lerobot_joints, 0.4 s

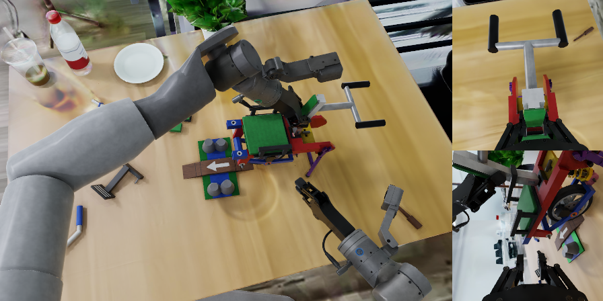R joints -27 34 -10 -120 105 18 -4, 383 -106 186, 75 63 -21, -7 -23 -97, 20. L joints -76 14 77 -66 -45 47 -38, 532 -105 222, 17 -62 -77, -97 -25 -1, 20. Camera 123 25 878, 43 4 -90, 10 -100 0
{"right_j1.pos": -27.2, "right_j2.pos": 33.6, "right_j3.pos": -9.8, "right_j4.pos": -120.3, "right_j5.pos": 104.9, "right_j6.pos": 18.3, "right_j7.pos": -4.3, "right_grip.pos": 27, "left_j1.pos": -76.0, "left_j2.pos": 14.0, "left_j3.pos": 77.1, "left_j4.pos": -65.6, "left_j5.pos": -45.4, "left_j6.pos": 47.2, "left_j7.pos": -38.0, "left_grip.pos": 28}

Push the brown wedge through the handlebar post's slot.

{"right_j1.pos": -27.2, "right_j2.pos": 33.6, "right_j3.pos": -9.8, "right_j4.pos": -120.3, "right_j5.pos": 104.9, "right_j6.pos": 18.3, "right_j7.pos": -4.3, "right_grip.pos": 28, "left_j1.pos": -75.6, "left_j2.pos": 13.9, "left_j3.pos": 77.3, "left_j4.pos": -65.5, "left_j5.pos": -45.4, "left_j6.pos": 46.7, "left_j7.pos": -37.8, "left_grip.pos": 0}
